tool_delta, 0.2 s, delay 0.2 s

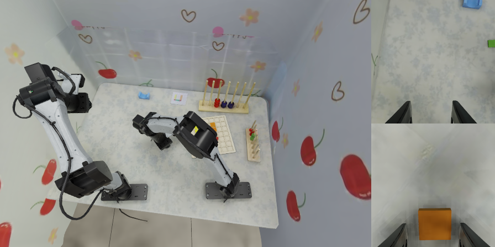R -109 899 407, 19 97 14, 57 1 -82, 44. L -384 589 422, -2 86 51, 100 1 2, 34. Camera 914, -1 87 50, 100 1 0

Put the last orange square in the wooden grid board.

R501500500500500500474 L500500500500500500499
